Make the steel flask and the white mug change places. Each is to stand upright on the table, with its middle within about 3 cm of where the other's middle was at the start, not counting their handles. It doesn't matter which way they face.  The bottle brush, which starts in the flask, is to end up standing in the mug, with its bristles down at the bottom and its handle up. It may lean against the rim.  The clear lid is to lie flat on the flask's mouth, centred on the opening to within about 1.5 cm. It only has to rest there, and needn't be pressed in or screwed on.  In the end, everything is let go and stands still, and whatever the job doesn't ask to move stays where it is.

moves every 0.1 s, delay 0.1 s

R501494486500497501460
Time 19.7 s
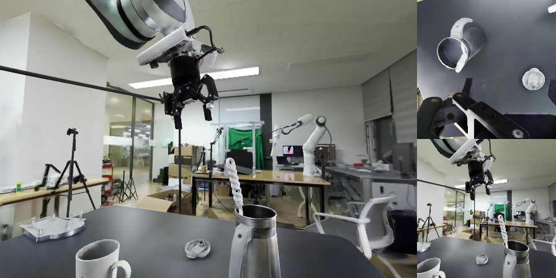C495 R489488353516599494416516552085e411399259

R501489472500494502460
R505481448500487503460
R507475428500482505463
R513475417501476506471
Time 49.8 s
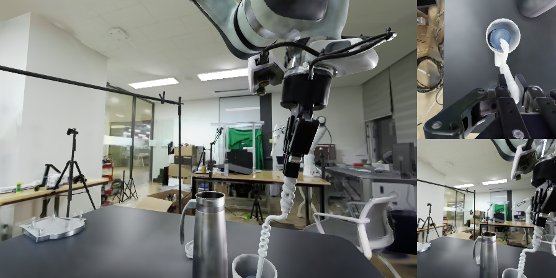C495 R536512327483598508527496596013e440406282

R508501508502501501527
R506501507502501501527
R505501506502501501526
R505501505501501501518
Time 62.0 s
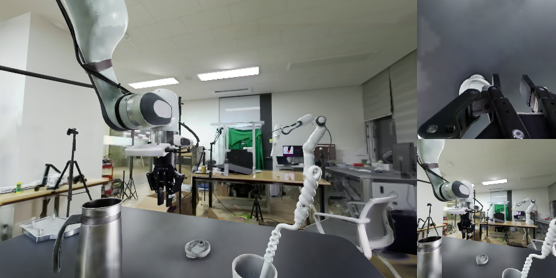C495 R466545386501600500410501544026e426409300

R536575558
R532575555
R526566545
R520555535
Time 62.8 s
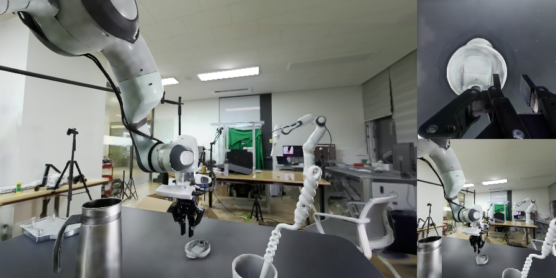C495 R480576408502600499410502544026e438436327

hold
R500502499
R500503497
R500503498
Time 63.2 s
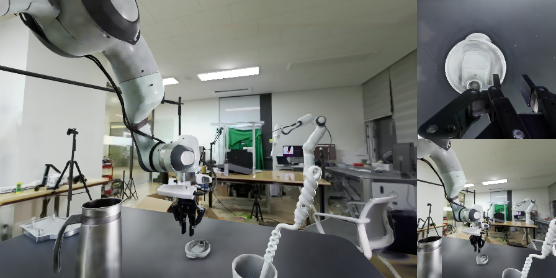C495 R480576409501600500410501543026e438436328

R499502498
hold
hold
hold
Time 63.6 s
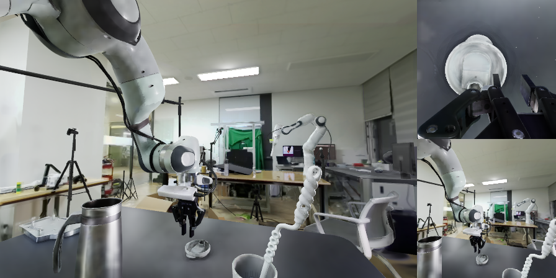C495 R480577409500600500410500543026e439437328

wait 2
R501510500
R503521500
R503527501
R503530503
R503525505
R503519506
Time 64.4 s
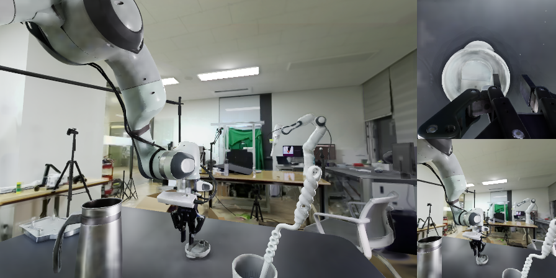C495 R480583407500600498410500543026e440440330

R503511506501499500474
R503506505501500500474
R503503505501500500476
R502502503501500500486
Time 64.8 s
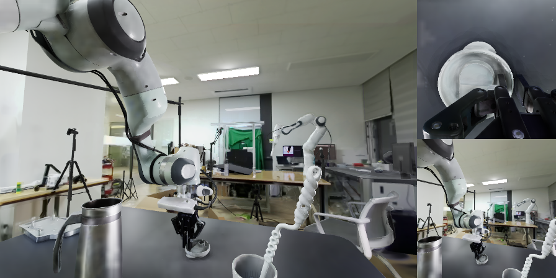C495 R480587408500600498410500543012e440443331

R501503502501500500490
R501503502501500500491
R500490502501500500491
R500477502
R494452495
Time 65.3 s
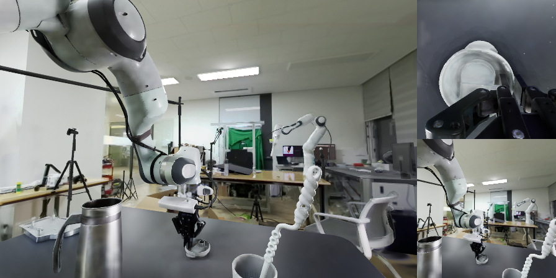C495 R481586409500600499410500543010e440442331

R488430487
R477413474499499500493
R468403461498499500493
R460403450498500500493
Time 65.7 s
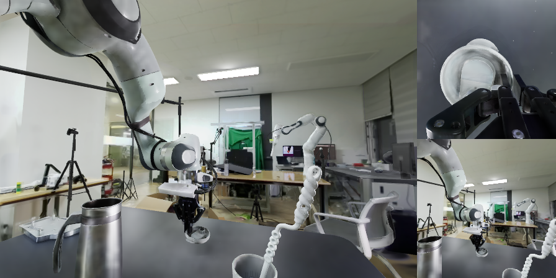C495 R479571410499600501410499543008e438434325

R455406442
R452414435497501498493
R450419431497502498493
R447426427497502498493
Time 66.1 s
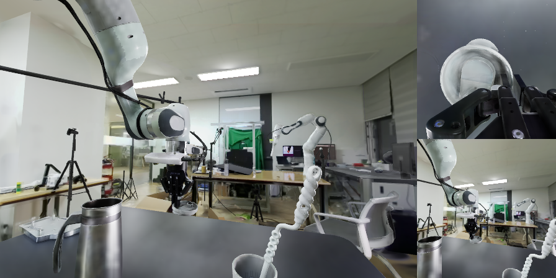C495 R468546401498600501409497541008e430415309

R446431425498502498493
R443441421499502497493
R440448419499503497493
R438464417500503497493
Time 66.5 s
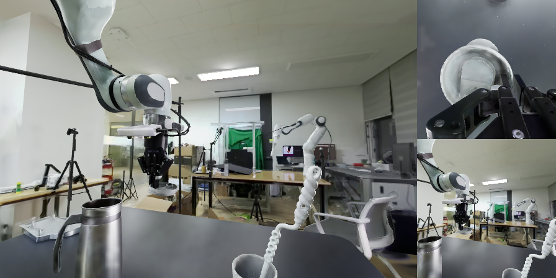C495 R452528385497600499409498541008e421403287

R438476417500503497493
R450491428500503497493
R462502440500503497493
R479503459501503497493
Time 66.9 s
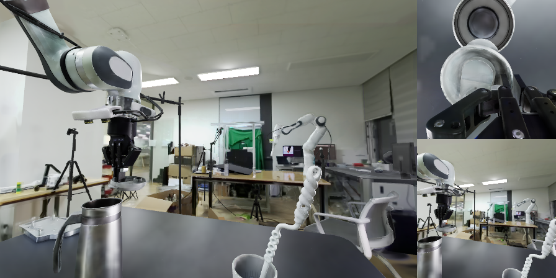C495 R435522367497600498409498540008e414399266

R490502475501503497493
R497499487502503497493
R499497493502503497493
R500496495503503497493
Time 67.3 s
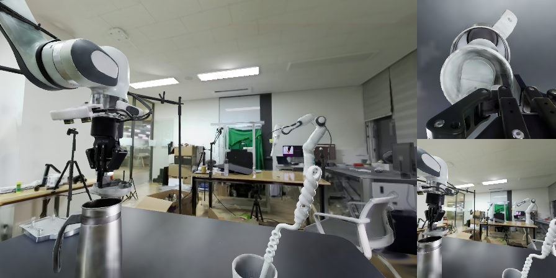C495 R431523360498600497409499541008e412399259

R500496495503503497493
R500496495502502498493
R499497495
R500498497
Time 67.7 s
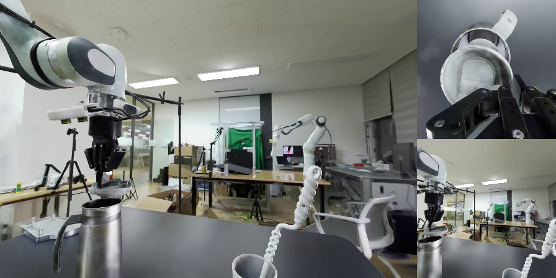C495 R431523359499600499409500542008e411399257

hold
hold
R502501501
R501501502
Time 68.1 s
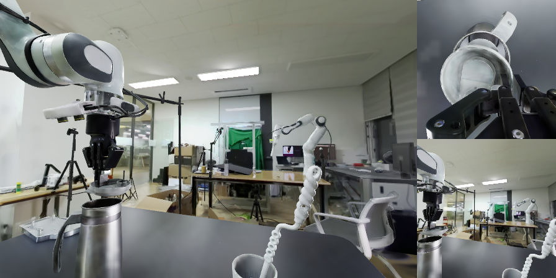C495 R431522358500600500410500543008e411400255

R500501502
R500501502
R500501502
R500501502
R500501502
R501501502
R498502499
R496503496
R493505494
R492508491
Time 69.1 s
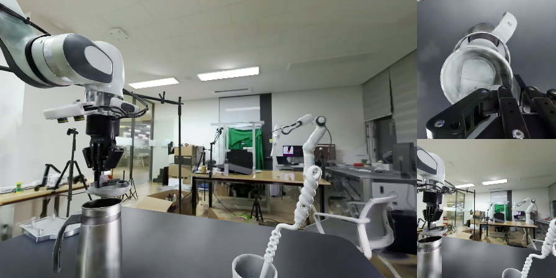C495 R430522358500600499410500543008e411400255

R492509491
R493510492
R495508494
R496506496
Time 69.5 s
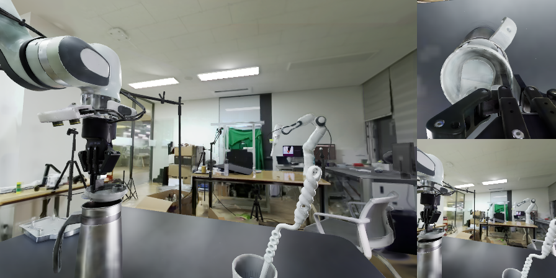C495 R429525356500600499409500542008e411400255

R497504497
R497503498
R497502498
R497502498
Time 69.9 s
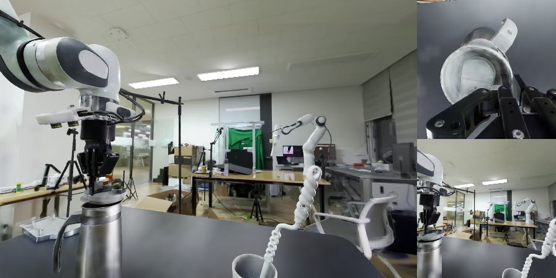C495 R429526356500600499409500542008e411400255

R497501499
R497501499
R498500500
hold
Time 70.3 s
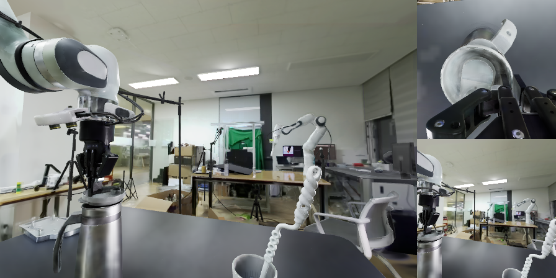C495 R428526356500600499409501542008e411400255

hold
hold
hold
hold
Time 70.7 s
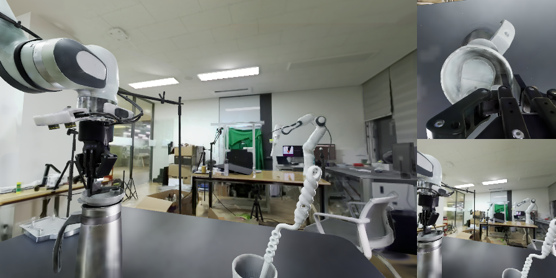C495 R428526356500600499410500543008e411400255

hold
R501499499500500500519
R501498498500500500519
R501498498500500500518
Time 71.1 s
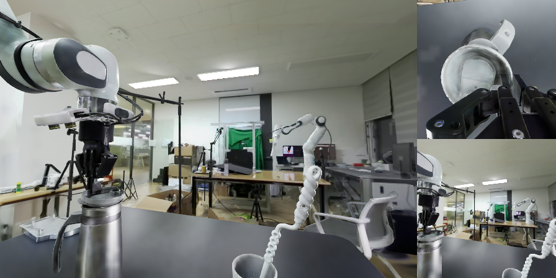C495 R428526356500600499410500543012e411400255

R500497498500499500510
R500481498
R500466498
R501444500500499500540
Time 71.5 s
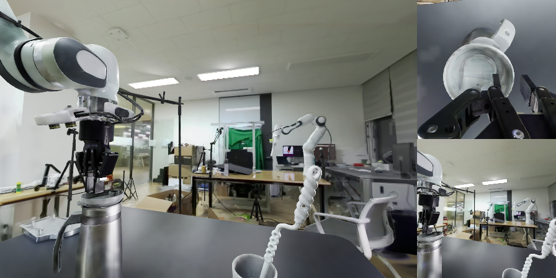C495 R428525356500600499410500543026e411400254

R502428501500499500540
R503431503499499500540
R503442503499499500540
R503464501498499500539
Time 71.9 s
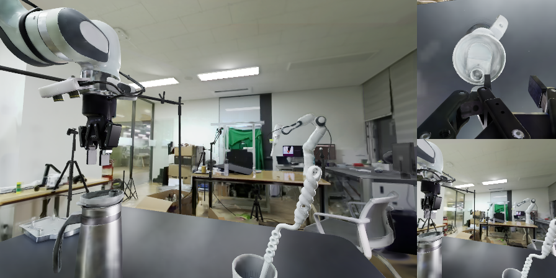C495 R428508358500600501410500543050e409401246

R503483499498499500531
R502494498497499500522
R502498497497499500514
R502498497497499500506
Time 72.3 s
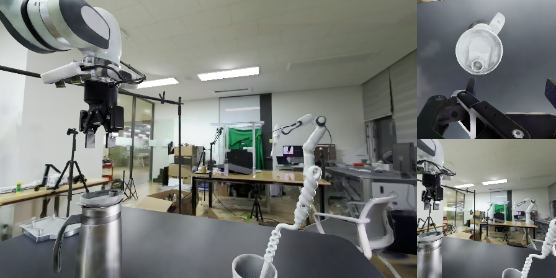C495 R429502358500600502410499544085e409402243

R502498497497499500500
R502498499
R502498500
R502499501
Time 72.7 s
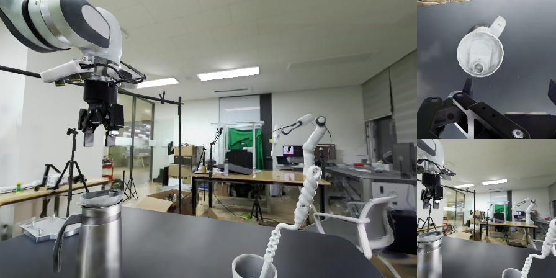C495 R429501357500600500410500544085e409402243

R502501501
R502501501
R502501501
hold
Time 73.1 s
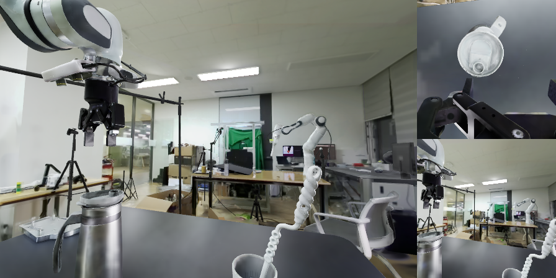C495 R429501358500600499410500543085e409402244

hold
hold
hold
hold
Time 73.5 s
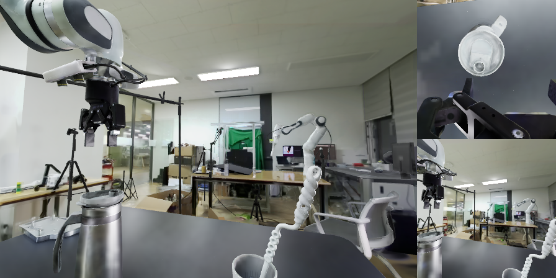C495 R429501358500600499410500543085e409402244

hold
hold
hold
hold
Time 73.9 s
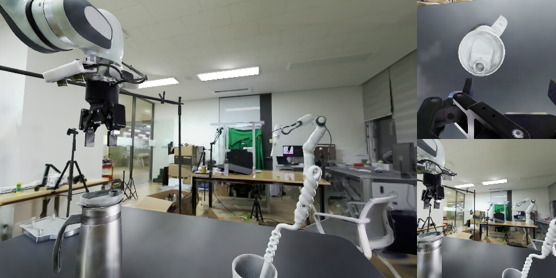C495 R429501358500600499410501543085e409402244

hold
hold
hold
hold
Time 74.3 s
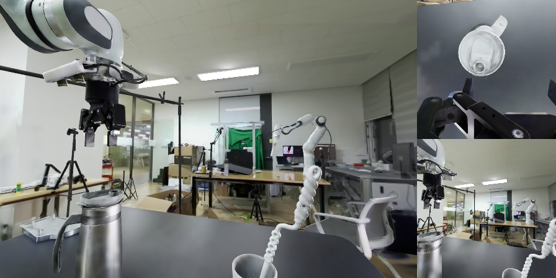C495 R429501358500600499410501543085e409402244

hold
hold
hold
hold
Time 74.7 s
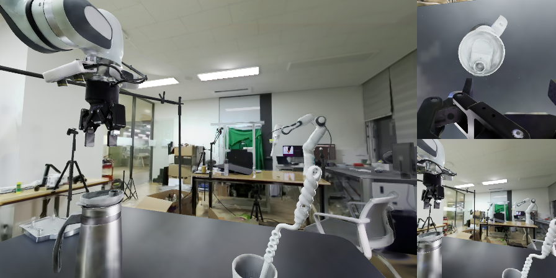C495 R429501358500600499410501543085e409402244

done
